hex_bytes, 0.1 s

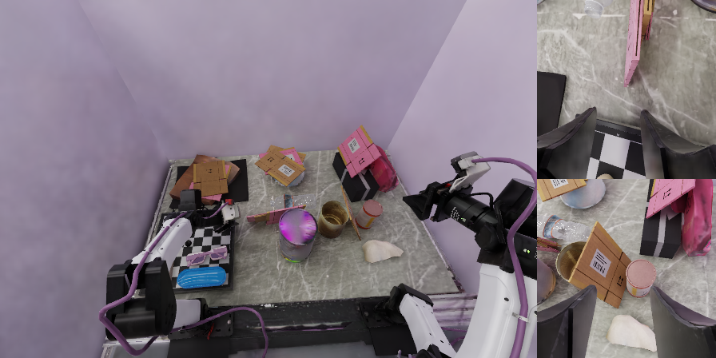R 370 479 321, -30 34 89, 95 0 32, 48. L -146 715 392, 77 51 38, 25 30 -92, 40. Camera 826, -2 78 63, 100 3 0

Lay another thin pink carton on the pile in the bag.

80080080080080080075880780B80E7F88078158C0
